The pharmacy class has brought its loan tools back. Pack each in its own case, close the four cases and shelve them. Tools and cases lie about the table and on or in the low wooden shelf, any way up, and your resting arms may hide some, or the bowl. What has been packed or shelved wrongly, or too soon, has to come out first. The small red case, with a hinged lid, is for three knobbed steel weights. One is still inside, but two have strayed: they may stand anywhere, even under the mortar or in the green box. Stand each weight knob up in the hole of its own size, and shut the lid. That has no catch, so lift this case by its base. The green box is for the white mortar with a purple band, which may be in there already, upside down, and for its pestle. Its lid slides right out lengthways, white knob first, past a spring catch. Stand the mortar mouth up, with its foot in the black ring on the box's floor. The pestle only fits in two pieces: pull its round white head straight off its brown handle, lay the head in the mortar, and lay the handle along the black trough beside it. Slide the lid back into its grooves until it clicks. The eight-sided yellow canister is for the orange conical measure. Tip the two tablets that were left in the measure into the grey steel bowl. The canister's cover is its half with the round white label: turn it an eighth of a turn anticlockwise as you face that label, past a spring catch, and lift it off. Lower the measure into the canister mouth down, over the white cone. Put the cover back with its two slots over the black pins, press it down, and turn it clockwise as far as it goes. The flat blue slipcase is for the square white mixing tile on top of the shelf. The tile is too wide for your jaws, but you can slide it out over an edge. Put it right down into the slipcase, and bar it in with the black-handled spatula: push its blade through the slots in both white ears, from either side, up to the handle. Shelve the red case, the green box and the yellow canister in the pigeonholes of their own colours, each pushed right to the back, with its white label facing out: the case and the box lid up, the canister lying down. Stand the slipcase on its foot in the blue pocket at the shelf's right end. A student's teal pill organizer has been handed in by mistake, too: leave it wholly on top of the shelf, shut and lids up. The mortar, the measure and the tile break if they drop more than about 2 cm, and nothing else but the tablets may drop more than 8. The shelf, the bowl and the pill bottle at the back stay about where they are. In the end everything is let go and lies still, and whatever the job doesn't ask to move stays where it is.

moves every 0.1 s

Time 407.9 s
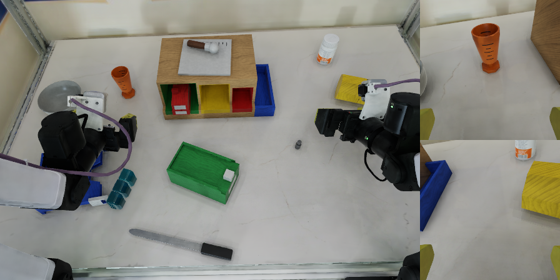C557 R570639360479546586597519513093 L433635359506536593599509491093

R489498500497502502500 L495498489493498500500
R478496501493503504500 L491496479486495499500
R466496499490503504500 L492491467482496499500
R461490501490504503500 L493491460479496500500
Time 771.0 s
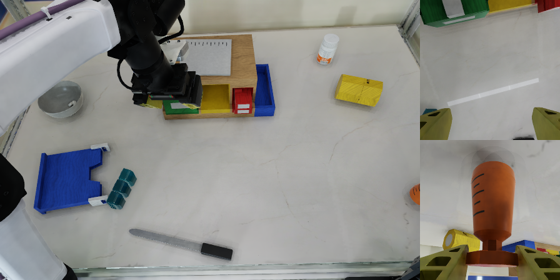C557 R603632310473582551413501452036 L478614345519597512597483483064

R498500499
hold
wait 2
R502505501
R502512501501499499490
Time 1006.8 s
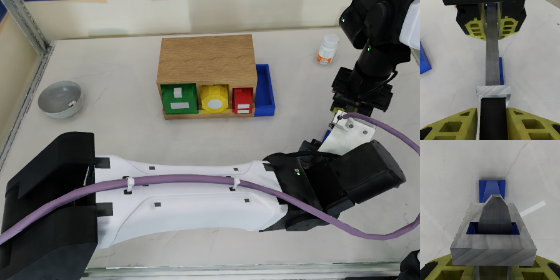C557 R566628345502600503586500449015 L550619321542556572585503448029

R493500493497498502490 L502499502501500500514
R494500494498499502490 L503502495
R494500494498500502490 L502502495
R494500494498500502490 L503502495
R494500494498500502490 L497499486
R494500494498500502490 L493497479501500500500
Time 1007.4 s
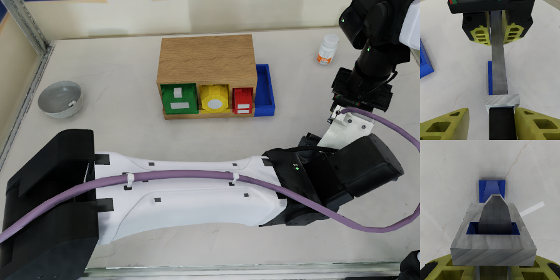C557 R566628345502600503586500449015 L550619322541556572586503448035

R494500494498500502490 L490496474
R494500494498500502490 L486491470
R494500495 L482487467
R496500498 L483484469
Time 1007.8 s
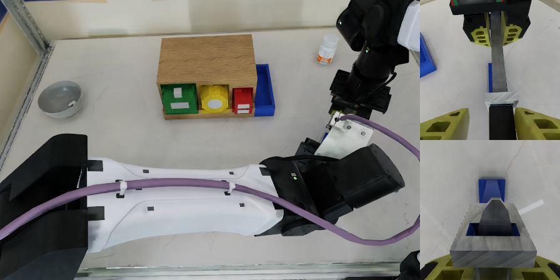C557 R565628344501600501587499451015 L548618320541554574586504449035

L485484472
L488489476497502502500
L490493477497503503500
L492495478497503503500
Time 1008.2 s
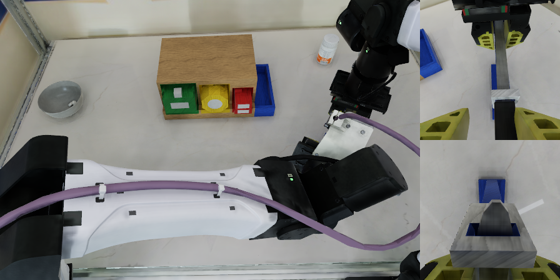C557 R565628343501600501587499451015 L546615318540553575587504450035

L494493478497503502500
L495492478497503501500
L496491479497503500500
L496490479497503499500
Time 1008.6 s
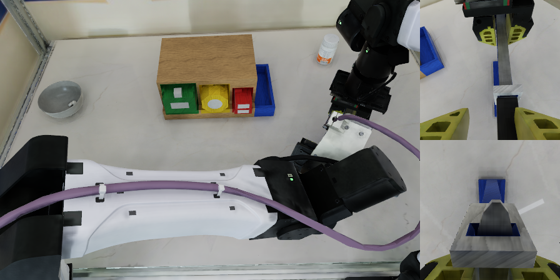C557 R565628343501600501587499450015 L545615318539555574587506450035

L497489479498503499500
L497491482498503499500
L498497488
L497505495
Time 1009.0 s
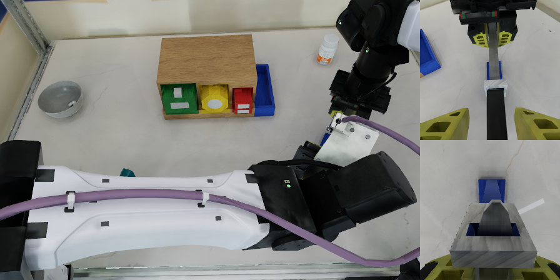C557 R565628343501600501586499450015 L545610313542554573586503448035

L497509499498500503500
L498509499
L500507499
R500500502 L501506500
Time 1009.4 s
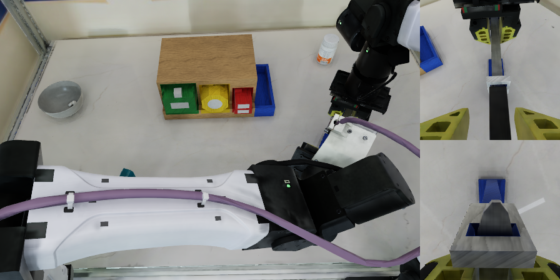C557 R564628343500600500586500450015 L544611313541555573586504449035

R500500502 L501505500
R500500502 L501505500
R500500502 L501505500
R500500502 L501505500
R500500502 L501505500
R500500502 L501504500
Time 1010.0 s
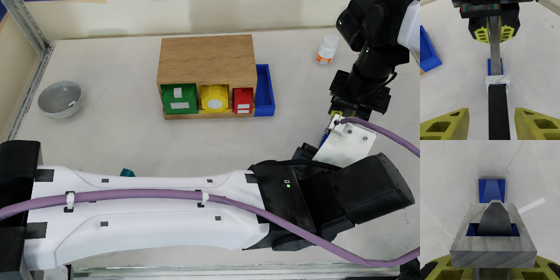C557 R564628343500600500586500450015 L544611313541556572586503448035

R500500502 L501504500
R500500502 L501504500
R500500502 L500504501
R500500502 L500504501
R500500502 L500503500
R500500502 L501503500
R500500502 L501502500
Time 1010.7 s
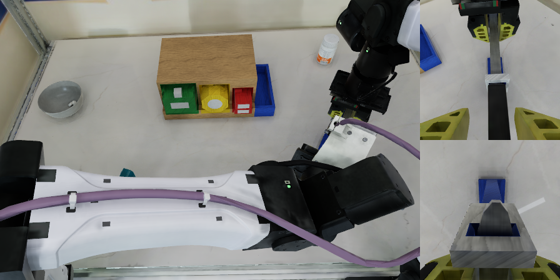C557 R564628343500600500586500450015 L544612313541556572585504448035

R500500502
R500500502
R500500502
R500500502
R500500502500500500538 L491488503499497500500
R500500502500500500538 L481476505497494501500
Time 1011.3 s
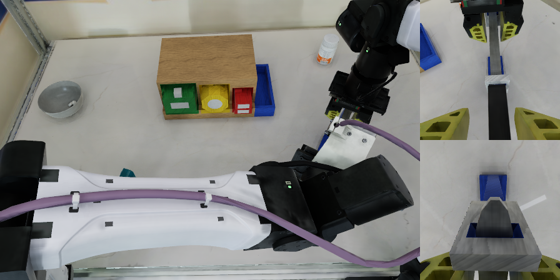C557 R564629342499600499586500450024 L544613313541556572585504448035

R503491503501500498528 L467478501496494503535
R507480508505500496500 L457476497496494502535
R509472508506500495500 L449478495496495502518
R509476507505500495500 L455481496497496501500
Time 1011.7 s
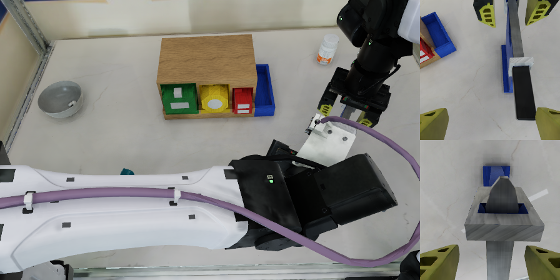C557 R562625342495600495586502450051 L534611311534562571587507451070

R509478505505500495500 L456485497497496501500
R509478505506500495500 L454489497497496501500
R509476506508500495500 L447490497497496502500
R509479507508500495500 L457486498498496500500
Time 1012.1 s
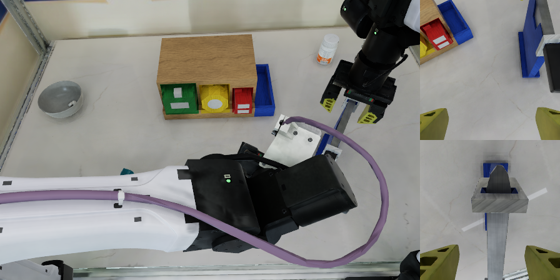C557 R562621341495600495586501450051 L521611310530565570588509453070

R509476506511502494500 L458485499498496499500
R509471504514503493500 L456489498498497499500
R508466504517503492500 L448493497497497501500
R507466505517503492500 L458491497498497500500
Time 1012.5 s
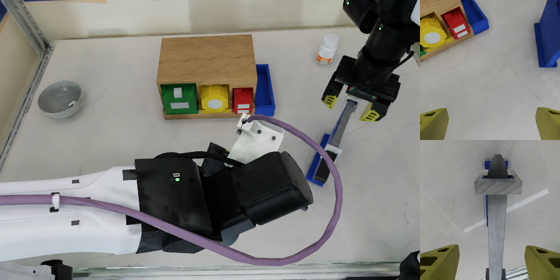C557 R561618340495600497586503449051 L511610309528567569589509455070

R506473499516504487500 L459491497498497499500
R505481495515505483500 L456495496498497500500
R503485489515506479500 L448499496498497501500
R507488491513506481500 L458495497
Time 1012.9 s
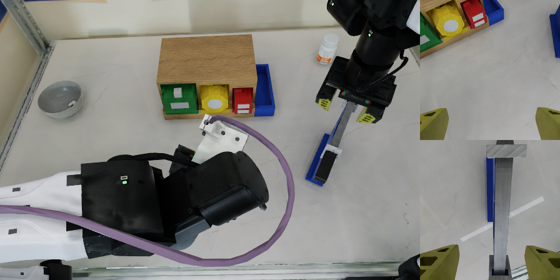C557 R557613336504600504586498449051 L497610309526568569590509457070

R509489492515507482520 L459497497498498500500
R510489493517507482520 L458500496
R507488489519506481511 L450503495498499502500
R507486496519505484500 L460500495
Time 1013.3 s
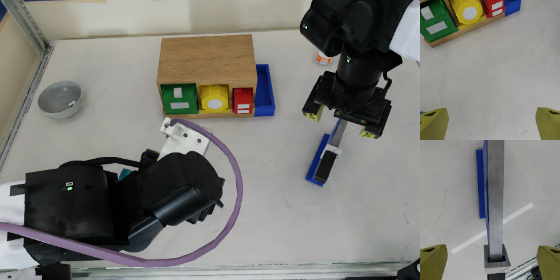C557 R554613329517598509585490448071 L485611308525569568591507460070

R508486497521506485500 L461501495499501503500
R509487497523506485500 L459506495498501503500
R506487493525504485500 L451510494498501504500
R506485499523504489500 L461505494499501503500
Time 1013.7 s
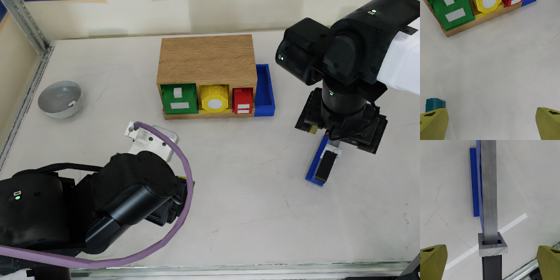C557 R552614323527595517584485447071 L473613308523570568592507462070

R506484502525504491500 L464507493499503503500
R505484502527504491500 L463511493498503504500
R502485498528502491500 L455516492498503504500
R503484503526502494500 L466510492498504503500
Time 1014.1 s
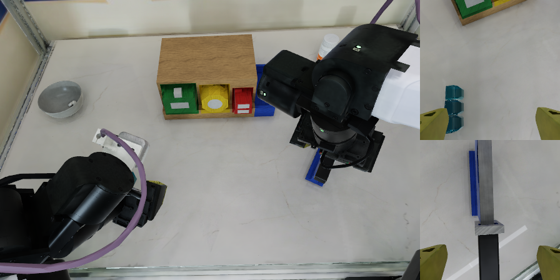C557 R549613318533590528583486447071 L461616307521571568593507464070

R504484505527502496500 L470514492498505503500
R503484504528501497500 L470518492498505503500
R498484501530499497500 L464525492498504503500
R498483506527500499500 L476516491499505501500
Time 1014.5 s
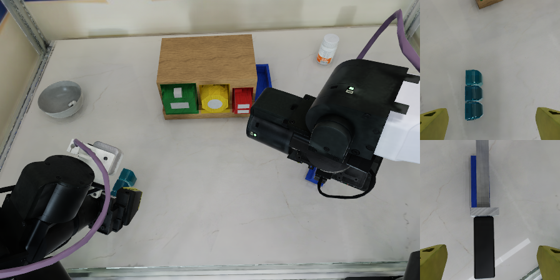C557 R548613313536584540585488448071 L449622307518572567594507467070

R500484510526500500500 L483518492500506500500
R501486511525499501500 L487525493499506500500
R499487509525497501500 L483530495500503499500
R497486511523498502500 L491517497502504498500
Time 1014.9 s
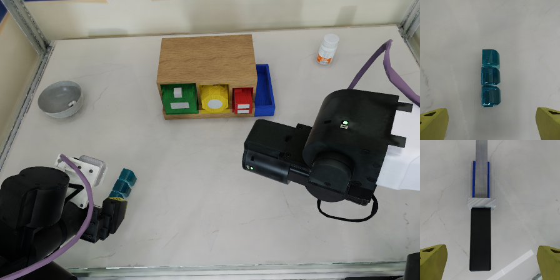C557 R548614310537580547585490449071 L441631305515574566595507470070

R498487518520499503500 L500512500503506497500
R501490521518499503500 L503509503504505497500
R502492522516498503500 L502511505504503497500
R501490521516498503500 L502504507506503497500
